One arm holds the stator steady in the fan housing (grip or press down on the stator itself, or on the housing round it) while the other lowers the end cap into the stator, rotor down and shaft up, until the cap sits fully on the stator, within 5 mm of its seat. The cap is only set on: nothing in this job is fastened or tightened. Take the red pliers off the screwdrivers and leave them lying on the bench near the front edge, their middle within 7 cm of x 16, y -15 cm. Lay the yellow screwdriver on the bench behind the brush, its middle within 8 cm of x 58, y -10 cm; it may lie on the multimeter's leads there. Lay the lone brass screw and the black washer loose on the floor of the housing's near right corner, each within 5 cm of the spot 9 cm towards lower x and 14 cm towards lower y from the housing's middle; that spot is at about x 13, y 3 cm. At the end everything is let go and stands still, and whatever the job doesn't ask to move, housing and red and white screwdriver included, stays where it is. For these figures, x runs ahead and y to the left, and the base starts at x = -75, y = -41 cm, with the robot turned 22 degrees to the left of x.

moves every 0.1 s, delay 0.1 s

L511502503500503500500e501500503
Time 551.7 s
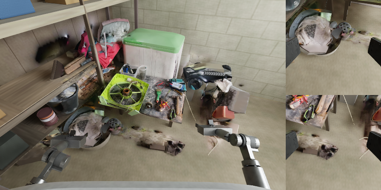C542 R606697390499568574600501500094e612655254 L391708377498567574600504499094e387658239 E500543

R498501498 L536506509499511500500e501500513
R498501498 L573508515498520500500e504499525
R498501499 L604508516499528501500e506498536
R499501499 L622506511500534502500e508495543
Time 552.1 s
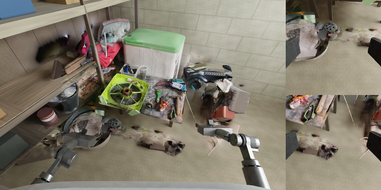C542 R606697390499568574600501500094e612655254 L416711381515568572597504476094e389658247 E500543

R499501498 L628503501501537503500e510492548
R499501499 L623500491503537504500e511489549
L609501482504536505500e512487547
L590502477505533506500e511486543
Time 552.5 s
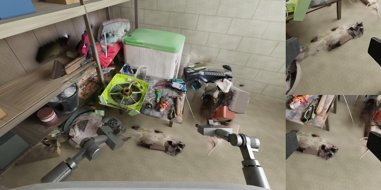C542 R606697390499568574600501500094e612655254 L472712379548568555569510428094e394654266 E500543

L567502477505527506500e510486536
L544503482504520506500e507488527
L521503490502512504500e503492516
L504503497501504502500e500497506
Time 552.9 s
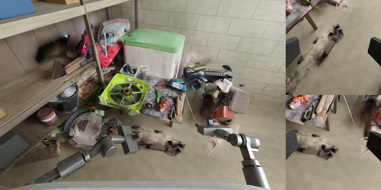C542 R606697390499568574600501500094e612655254 L500712370561569539537519409094e398649279 E500543

L496503500
L494503501
L495503501
L495502501
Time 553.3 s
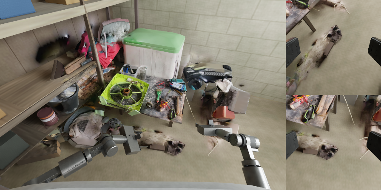C542 R606697390499568574600501500094e612655254 L501712369562569538535520408094e399649281 E500543

L494503500
L497502501
L498501501
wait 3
B505500502
B510499504
B515499505
B518498505
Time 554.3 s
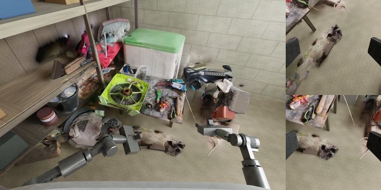C542 R606697390499568574600501500094e612655255 L501712370562569539535520409094e399649281 E500543

B519497505
B519497506
B519497506
B519497506
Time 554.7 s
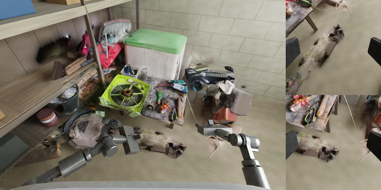C542 R610696390499568574600501501094e617654254 L505711369561569539536520409094e404648280 E500543

B519497506
B518497506
B518497506
B518497506
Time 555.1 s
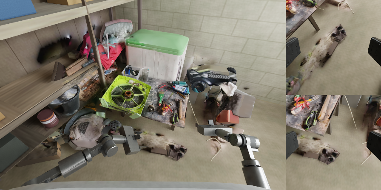C542 R608698389500568574600501500094e613656253 L503713370562569538534520408094e400650282 E500543

B519497506
B519497506
B519497506
B519497506
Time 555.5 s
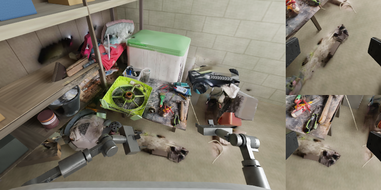C543 R606704390499568574600501501094e612662254 L501719369561569539535520409094e399655280 E500543

B519497506
B519497506
B519497506
B519497506
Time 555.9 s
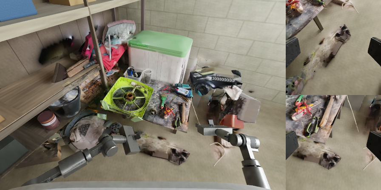C543 R606701391500568574600501500094e611659255 L501716371562569538534520408094e398652284 E500543

B519497506
B519497506
B518497506
B518497506
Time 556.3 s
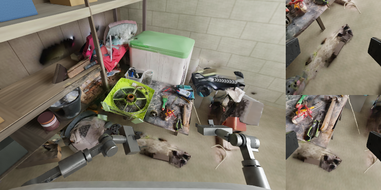C542 R605699396499568574600501501094e612658260 L500715374561569539536520409094e398651285 E500543

B518497506
B519497506
B519497506
B519497506
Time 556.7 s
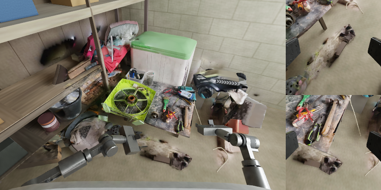C542 R605699392499568574600501500094e611657256 L500714372562569538535520408094e398651284 E500543

B519497506
B519497506
B519497506
B519497506
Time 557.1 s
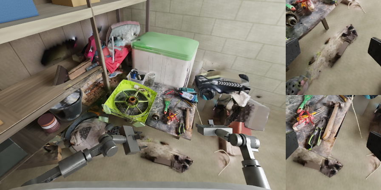C542 R607699394499568574600501501094e614657258 L503714373561569539536520409094e401650284 E500543

B519497506
B518497506
B518497506
B518497506
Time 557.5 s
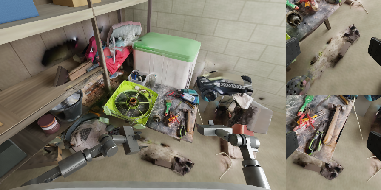C542 R609700389499568574600501500094e615658253 L504715369562569538535520408094e402651281 E500543

B519497506
B519497506
B519497506
B519497506
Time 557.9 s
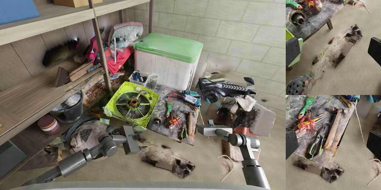C542 R606698394499568574600501501094e613656258 L501713373561569539536520409094e400649284 E500543

B519497506
B519497506
B519497505
B519497505
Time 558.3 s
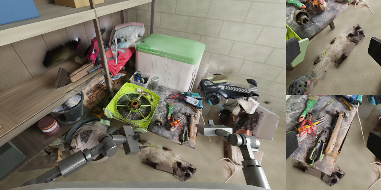C542 R604695389499568574600501500094e610653254 L499710369562569538535520408094e397646281 E500543

B518497506
B518497506
B518497506
B519497506
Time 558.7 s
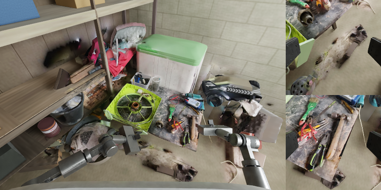C543 R609701391499568574600501500094e614659255 L504716370562569538535520408094e401652282 E500543

B519497506
B519497506
B519497506
B519497506
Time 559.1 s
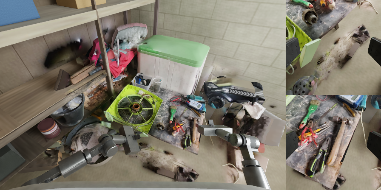C542 R606697393499568574600501500094e612655257 L501712372561569539535520409094e399649283 E500543

B519497506
B519497506
B519497506
B519497506
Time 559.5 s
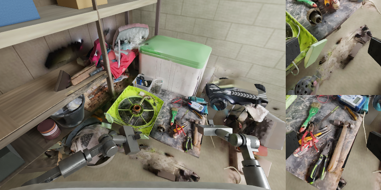C542 R609701393499568574600501500094e615660257 L504717372561569539535520409094e402653284 E500543

B518498506
B518498506
B518498506
B519498506
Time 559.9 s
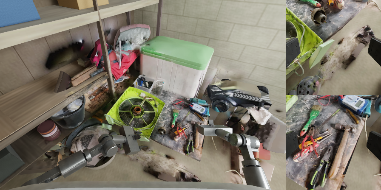C542 R612699389499568574600501500094e618657254 L507714369562569538535520408094e405651281 E500543

B519498506
B519498506
B519498506
B519499506
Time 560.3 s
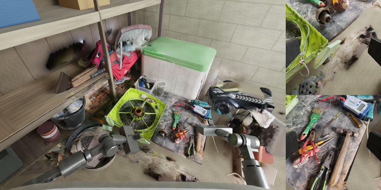C542 R610697395498568574600501502094e618656259 L505713373561569539536520409094e404649284 E500543

B519499506
B519499506
B519499506
B519498506
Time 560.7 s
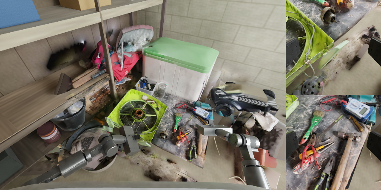C542 R610698395499568574600501501094e616657260 L505714375561569539535520409094e403650286 E500543

B519498506
B519498506
B519499506
B519499506
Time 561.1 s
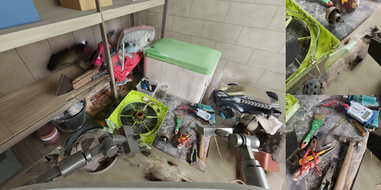C542 R608699392499568574600501501094e614657256 L503714371561569539535520409094e401650283 E500543

B519499506
B519499506
B519498506
B519498506
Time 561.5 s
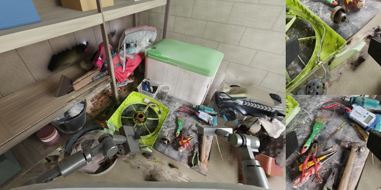C542 R610700391500568574600501499094e615658255 L504715372562569538534520408094e402651284 E500543

B519498506
B519499506
B519499506
B519499506
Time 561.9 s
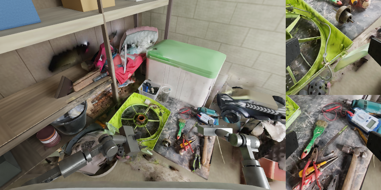C542 R611698393499568574600501501094e617657257 L506714372561569539535520409094e404650283 E500543

B519498506
B519498506
B519498506
B519499506
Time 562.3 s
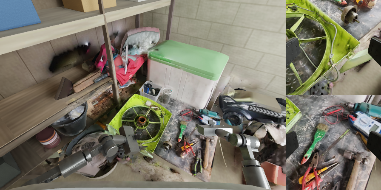C542 R607698390500568574600501500094e612656254 L502713370562569538535520408094e399649282 E500543

B519499506
B519499506
B519499506
B519498506
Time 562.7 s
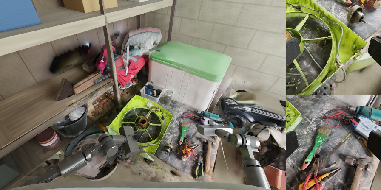C542 R607696392499568574600501500094e613654256 L502711372562569538535520408094e400647283 E500543

B519498506
B519498506
B519499506
B519499506
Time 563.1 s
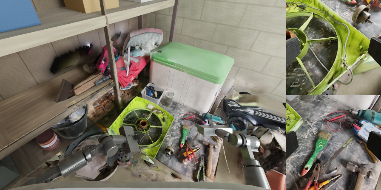C542 R605700392499568574600501501094e611658256 L500715371561569539535520409094e398651283 E500543

B519499506
B519498506
B519498506
B519498506
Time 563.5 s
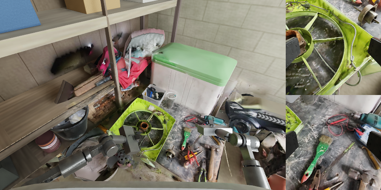C542 R607699393499568574600501500094e614658257 L502715372561569539535520409094e400651284 E500543

B519499506
B519499506
B519499506
B519498506
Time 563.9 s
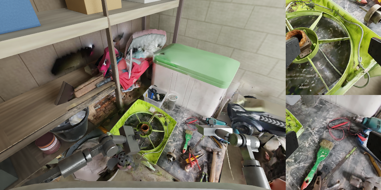C542 R607699391499568574600501500094e613658255 L502715371562569538535520408094e400651283 E500543

B519498506
B519498506
B519498506
B519499506
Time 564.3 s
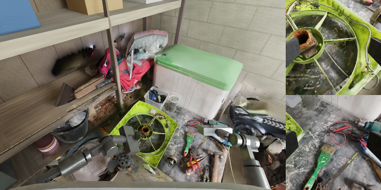C543 R610700390499568574600501501094e616658254 L505715369561569539535520409094e403651281 E500543

B519499506
B519499506
B519498506
B519498506
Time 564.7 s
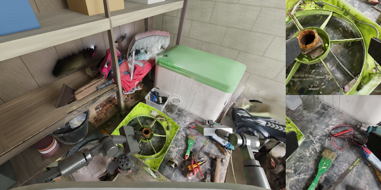C543 R610701389500568574600501500094e615659253 L505716369562569538535520408094e403653281 E500543

B519498506
B519498506
B519499506
B519499506
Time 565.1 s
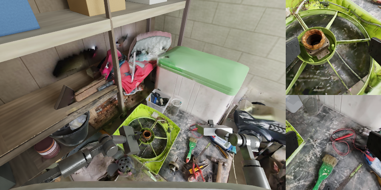C542 R614700391498568574600501501094e621658255 L509715369561569539536520409094e408651280 E500543

B519499506
B519498506
B519498506
B519498506
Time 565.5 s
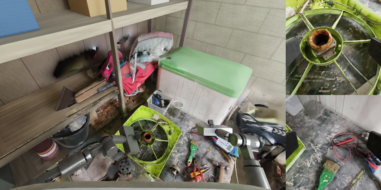C542 R609700389499568574600501500094e615659253 L504716368562569538535520408094e402652280 E500543

B519498506
B514499504
B509500502
hold
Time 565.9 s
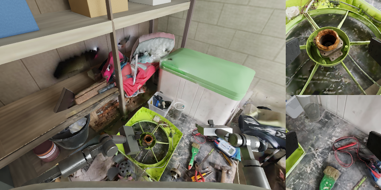C543 R607700391498568574600501501094e615658255 L503715369561569539536520409094e401652280 E500543

hold
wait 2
R498505499498501501500e499500502
R494519497493503504500e496499508
R488535493487505508500e493497516
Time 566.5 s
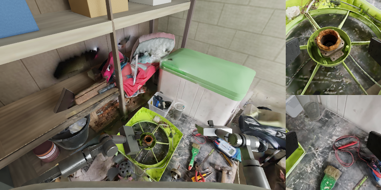C542 R606700392500570571600503498094e611655258 L501712373562569538534520408094e398648286 E500543

R480546487482507512500e490496523
R473553479477509514500e487494528
R466554471473510514500e485491533
R460549464471511513500e484488536
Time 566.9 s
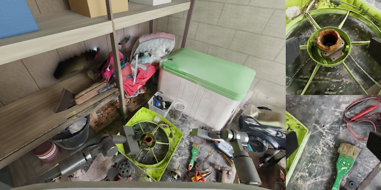C542 R597721384492588547597518482094e606652268 L501712373562569538534520408094e398648286 E500543

R457540457469511512500e483486537
R456528451468511510500e482484537
R457516448468511507500e483483535
R461506449470509505500e485482532
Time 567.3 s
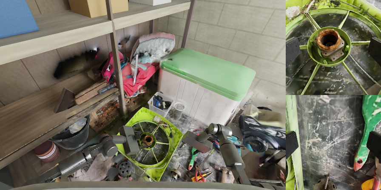C542 R578738363480598504587519455094e600646283 L501712373562569538534520408094e398648286 E500543

R468497454474507503500e486483527
R475491461478505501500e488486521
R482490471484504500500e491488516
R490493484491502500500e495494509
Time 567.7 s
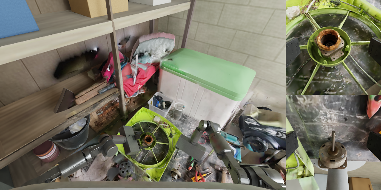C542 R565737345475592471581503441094e594640294 L501712373562569538534520408094e398648286 E500543

R496498494497500500500e499497504
hold
hold
hold
